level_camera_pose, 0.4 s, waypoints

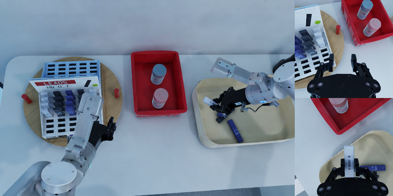R 289 717 263, -40 91 11, 46 10 88, 19. L -57 662 184, 22 67 71, 97 -7 -24, 35. Camera 868, 9 93 36, 100 -10 0
R572679316460591511546510588019 L486666296522567571597493476035

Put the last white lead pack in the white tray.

R561674308445584505524510597006 L498667292539559571590492457036
